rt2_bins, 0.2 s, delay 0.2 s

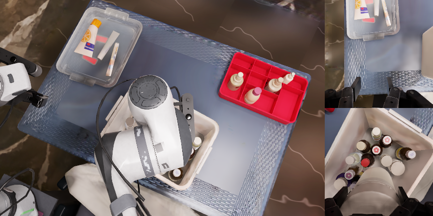R 409 -37 281, -1 -5 -100, -91 -41 3, 86. L 363 337 292, 24 -2 -97, -5 -100 1, 48. Camera 276 -107 1113, 24 10 -97, 40 -92 0

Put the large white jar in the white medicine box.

0 125 128 124 128 129 127 122 128 128 128 128 128 128 115
